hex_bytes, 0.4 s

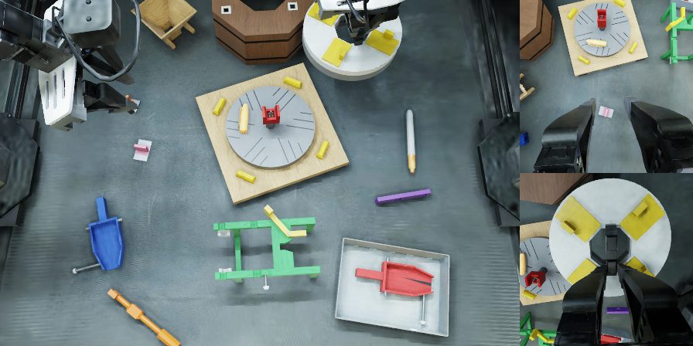R 143 552 416, -3 99 17, 97 -1 23, 12. L -176 518 292, 57 81 8, 15 0 -99, 32. Camera 722, 0 94 33, 100 0 0

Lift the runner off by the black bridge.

8B89D394B8277F378DFFF8008008008008008007E1
